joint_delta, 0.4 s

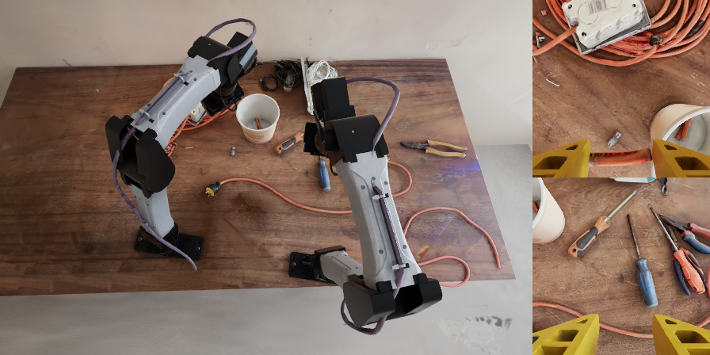R joints 20 74 82 -73 9 18, 277 -156 254, 45 -1 -89, 0 -100 1, 33. L joints -22 112 109 -80 -21 -67, 389 135 187, 25 29 -92, 72 -69 -2, 38. Camera -46 -70 826, 35 5 -94, 16 -99 0

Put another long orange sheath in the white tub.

R500500500500500500501 L460662745405563570489
